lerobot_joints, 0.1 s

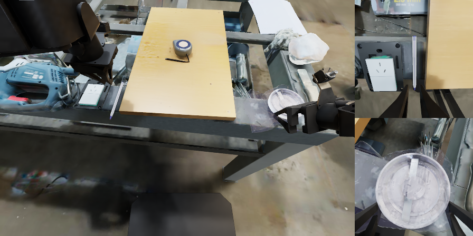R joints -28 74 62 -130 -69 -40 33, 453 -298 12, 60 15 -78, 25 -97 0, 92. L joints 86 -46 -97 113 99 62 -69, 521 217 69, 5 -1 -100, -9 -100 0, 16. Torso joints 40. Base. Camera 218 26 389, 50 0 -87, 0 -100 0
{"right_j1.pos": -27.9, "right_j2.pos": 74.1, "right_j3.pos": 61.7, "right_j4.pos": -130.5, "right_j5.pos": -69.0, "right_j6.pos": -40.2, "right_j7.pos": 33.5, "right_grip.pos": 92, "left_j1.pos": 85.5, "left_j2.pos": -46.1, "left_j3.pos": -97.4, "left_j4.pos": 113.4, "left_j5.pos": 99.0, "left_j6.pos": 61.6, "left_j7.pos": -69.1, "left_grip.pos": 16, "t1.pos": 40.0, "forward.pos": 0.0, "left.pos": 0.0, "turn_left.pos": 0.0}

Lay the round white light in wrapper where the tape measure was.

{"right_j1.pos": -27.3, "right_j2.pos": 73.5, "right_j3.pos": 62.1, "right_j4.pos": -129.7, "right_j5.pos": -68.6, "right_j6.pos": -40.1, "right_j7.pos": 32.6, "right_grip.pos": 82, "left_j1.pos": 85.5, "left_j2.pos": -46.1, "left_j3.pos": -97.4, "left_j4.pos": 113.4, "left_j5.pos": 99.0, "left_j6.pos": 61.6, "left_j7.pos": -69.1, "left_grip.pos": 17, "t1.pos": 40.0, "forward.pos": 0.0, "left.pos": 0.0, "turn_left.pos": 0.0}
